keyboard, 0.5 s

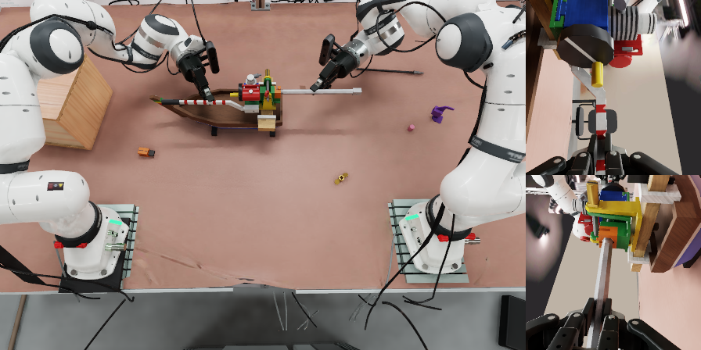R 166 859 645, -72 1 -70, 2 100 0, 16. L -168 849 600, 48 -2 -88, 1 -100 2, 12. Camera 1027, 0 93 37, 100 0 0

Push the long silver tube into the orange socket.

R> a4 x16 L> x12
